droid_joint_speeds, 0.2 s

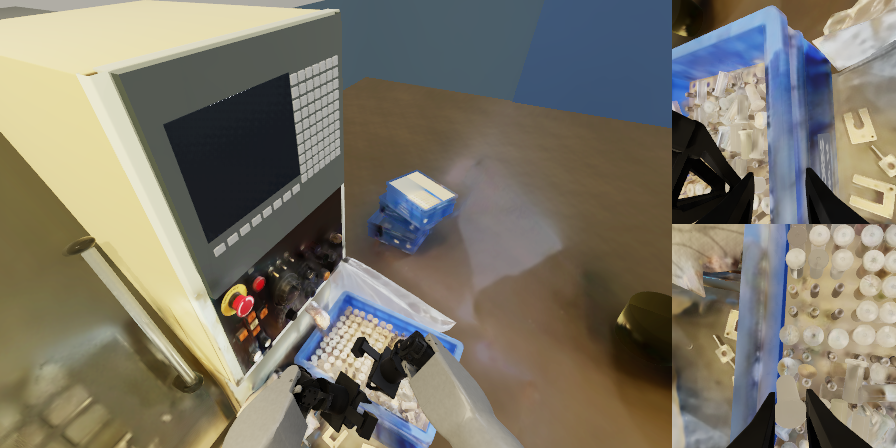R joints -10 -7 23 76 36 -40 61, 533 -10 195, 10 45 -89, 88 -46 -13, 19. L joints 4 22 -31 -88 -46 -22 57, 462 15 223, 9 -64 -76, -73 48 -49, 32. Torso joints -45. Base. Camera 155 61 1049, 76 1 -65, -1 -100 -3

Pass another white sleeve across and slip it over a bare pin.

[-0.34, 0.12, 0.38, -0.45, 0.26, -0.22, 0.07, 0.86, -0.08, 0.18, -0.09, -0.23, -0.35, -0.07, -0.19, 0.64, 0.000, 0.000, 0.000, 0.00]
